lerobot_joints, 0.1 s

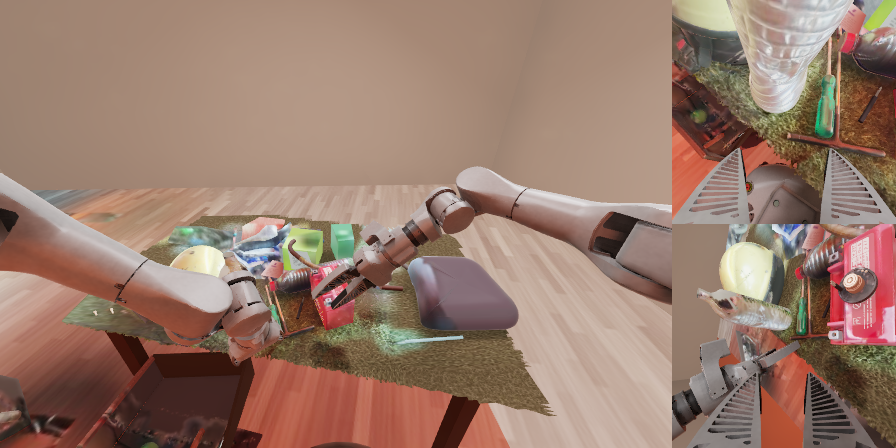R joints -2 -41 -75 -72 129 -70 -7, 349 40 186, -10 75 -66, 25 -62 -74, 60. L joints -26 49 141 -130 -149 -41 54, 326 214 33, 39 13 -91, 52 -85 11, 107. Base. Camera -114 25 660, 86 -1 -50, -1 -100 0
{"right_j1.pos": -1.9, "right_j2.pos": -40.6, "right_j3.pos": -74.6, "right_j4.pos": -72.4, "right_j5.pos": 129.0, "right_j6.pos": -70.0, "right_j7.pos": -6.9, "right_grip.pos": 50, "left_j1.pos": -26.2, "left_j2.pos": 48.6, "left_j3.pos": 141.4, "left_j4.pos": -129.8, "left_j5.pos": -148.8, "left_j6.pos": -40.7, "left_j7.pos": 53.6, "left_grip.pos": 89, "forward.pos": 0.0, "left.pos": 0.0, "turn_left.pos": 0.0}

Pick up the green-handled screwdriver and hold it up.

{"right_j1.pos": -1.9, "right_j2.pos": -40.6, "right_j3.pos": -74.6, "right_j4.pos": -72.4, "right_j5.pos": 129.0, "right_j6.pos": -70.0, "right_j7.pos": -6.9, "right_grip.pos": 50, "left_j1.pos": -30.7, "left_j2.pos": 39.1, "left_j3.pos": 142.4, "left_j4.pos": -124.5, "left_j5.pos": -155.7, "left_j6.pos": -35.4, "left_j7.pos": 51.6, "left_grip.pos": 90, "forward.pos": -0.2, "left.pos": 0.0, "turn_left.pos": 0.0}
